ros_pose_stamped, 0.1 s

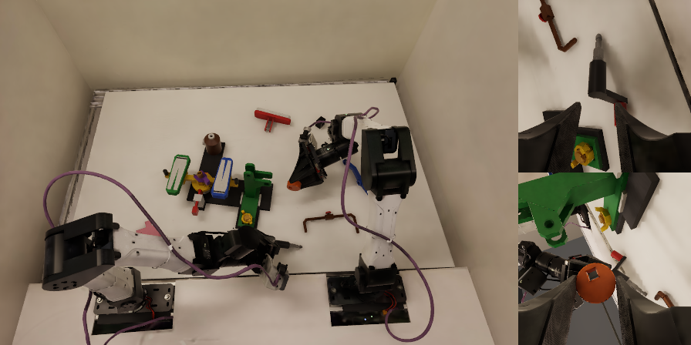R 293 -138 97, -22 89 -39, -3 -41 -91, 40. L 115 -58 64, 19 -76 -62, -71 33 -62, 36. Camera -169 -24 945, 51 -1 -86, -4 -100 -1
right_pose: {position: {x: 0.2930, y: -0.1378, z: 0.0969}, orientation: {x: -0.834, y: -0.048, z: 0.101, w: 0.541}}
right_gripper: {position: 0.0396}
left_pose: {position: {x: 0.1151, y: -0.0580, z: 0.0642}, orientation: {x: 0.393, y: -0.810, z: 0.425, w: 0.092}}
left_gripper: {position: 0.0357}

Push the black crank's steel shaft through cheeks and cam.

right_pose: {position: {x: 0.2954, y: -0.1251, z: 0.1210}, orientation: {x: -0.821, y: -0.041, z: 0.122, w: 0.556}}
right_gripper: {position: 0.0278}
left_pose: {position: {x: 0.1156, y: -0.0593, z: 0.0682}, orientation: {x: 0.393, y: -0.807, z: 0.430, w: 0.094}}
left_gripper: {position: 0.0362}
